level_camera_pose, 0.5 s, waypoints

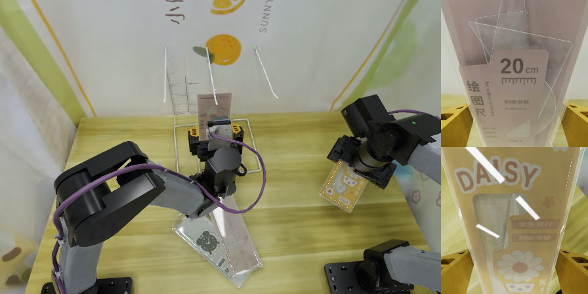R 353 561 331, 24 92 32, 81 0 -59, 83. L -1 556 438, -13 4 99, 99 1 13, 85. Camera 709, 2 83 56, 100 -3 0
R588640333524592532581500441083 L500639360487504599599501513085

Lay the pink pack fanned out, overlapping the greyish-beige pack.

R588640333524592532581500441065 L499635349484503599599498517066
